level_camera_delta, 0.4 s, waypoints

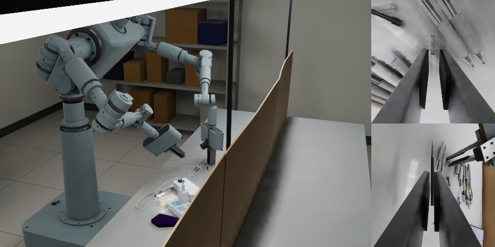R -20 787 1750, 62 67 39, 77 -63 -14, 4. L 122 855 1814, 0 100 1, -44 -1 90, 12. Camera 867, 0 34 94, 100 0 0

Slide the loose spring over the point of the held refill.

R500500500500500500496 L500500500500500500488
